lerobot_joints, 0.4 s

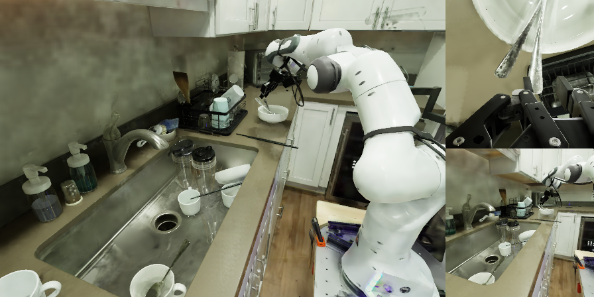R joints -55 45 -9 -60 33 127 -51, 477 -723 130, 48 -20 -86, 39 92 0, 33. Camera 232 539 479, 32 -82 -47, -93 -36 0
{"j1.pos": -55.3, "j2.pos": 45.3, "j3.pos": -9.5, "j4.pos": -60.1, "j5.pos": 32.5, "j6.pos": 127.1, "j7.pos": -51.1, "grip.pos": 37}

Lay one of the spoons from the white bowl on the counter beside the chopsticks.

{"j1.pos": -54.4, "j2.pos": 48.1, "j3.pos": -10.0, "j4.pos": -58.0, "j5.pos": 32.3, "j6.pos": 128.8, "j7.pos": -48.3, "grip.pos": 38}
